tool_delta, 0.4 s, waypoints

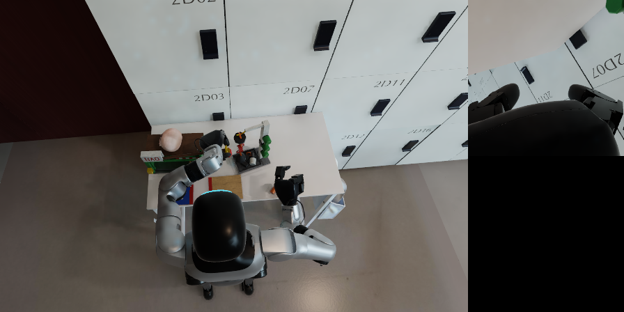R 197 956 415, 47 39 79, -61 -50 61, 58, tips -18 50 129, -20 117 126, -50 44 58. L -46 910 497, 47 88 6, -10 -2 100, 29, tips 9 65 123, 11 102 130, 46 41 54. Camera 1085, -2 89 46, 100 2 0

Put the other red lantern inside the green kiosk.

R500500500500500500505t500501500i500499500 L483496508502500499471
